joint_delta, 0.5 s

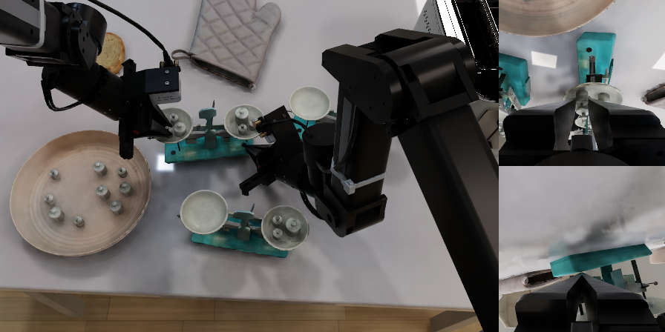R joints 21 160 55 78 -21 1, 398 -18 30, 62 64 -45, -61 76 22, 0. L joints -6 131 77 -28 37 80, 395 119 112, 2 -57 -82, 100 6 -2, 14. Camera 3 4 711, 47 -3 -88, -4 -100 1

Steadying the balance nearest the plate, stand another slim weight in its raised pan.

R500504497474507500500 L500499497506499500513
